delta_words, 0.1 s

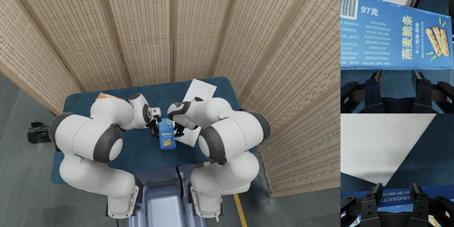R 46 1050 462, -37 92 -15, 12 -11 -99, 42. L -76 1035 445, 32 91 -26, 14 -32 -94, 42. Camera 1135, 1 87 50, 100 -1 0

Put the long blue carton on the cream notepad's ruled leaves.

R right 23 up 13 away 17 tipnear 1 tipleft 1 open 1 L right 39 up 2 away 21 tipnear 1 cw 1 open 1
